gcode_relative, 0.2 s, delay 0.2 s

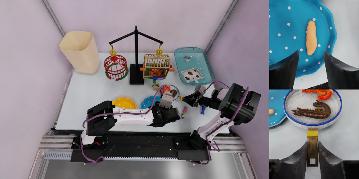R 276 -299 57, 47 84 -26, 87 -49 0, 17. L 173 -130 75, 67 -25 -70, -34 -94 1, 45. Camera -123 9 849, 51 3 -86, 1 -100 -3

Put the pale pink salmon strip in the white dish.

T1 G91 G1 X0.0 Y0.0 Z0.0 A0.0 B0.0 C0.0 S0.0
T2 G91 G1 X5.7 Y-1.4 Z-7.3 A-0.1 B-0.2 C0.5 S45.6
